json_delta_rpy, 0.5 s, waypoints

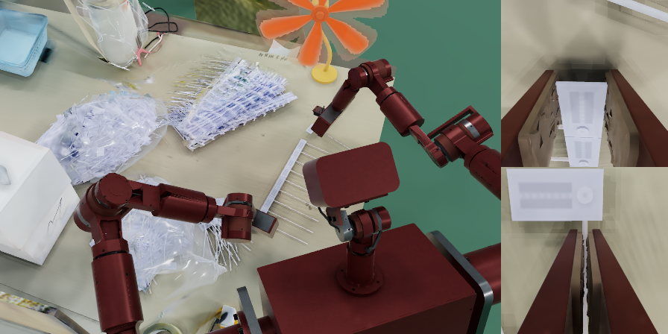R 643 -244 27, 20 14 -97, 58 -82 0, 1. L 387 56 17, 20 -19 -96, 70 72 0, 19. Camera -138 226 1161, 52 -16 -84, -29 -96 0

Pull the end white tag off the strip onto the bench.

{"right": {"position": {"x": -6.3, "y": 24.7, "z": 51.1}, "rotation": {"roll": 2.2, "pitch": -0.3, "yaw": -6.0}, "grip": 0.00}, "left": {"grip": 0.15}}
